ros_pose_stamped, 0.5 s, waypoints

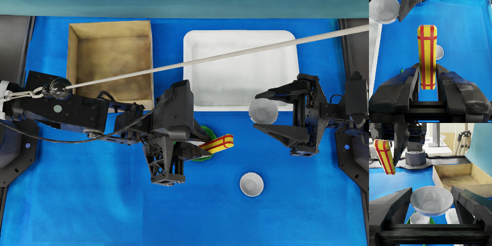R 31 -140 211, 10 99 0, 99 -10 -1, 53. L -43 -31 226, -7 -80 -59, -99 0 11, 21. Camera -167 5 798, 28 0 -96, 2 -100 0
right_pose: {position: {x: 0.0309, y: -0.1405, z: 0.2111}, orientation: {x: -0.526, y: -0.472, z: -0.523, w: 0.475}}
right_gripper: {position: 0.0528}
left_pose: {position: {x: -0.0426, y: -0.0314, z: 0.2258}, orientation: {x: 0.647, y: -0.615, z: 0.282, w: 0.352}}
left_gripper: {position: 0.0208}

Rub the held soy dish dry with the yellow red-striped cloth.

right_pose: {position: {x: 0.0309, y: -0.1405, z: 0.2112}, orientation: {x: -0.526, y: -0.472, z: -0.524, w: 0.476}}
right_gripper: {position: 0.0118}
left_pose: {position: {x: 0.0081, y: -0.0910, z: 0.2712}, orientation: {x: 0.570, y: -0.540, z: 0.434, w: 0.441}}
left_gripper: {position: 0.0000}
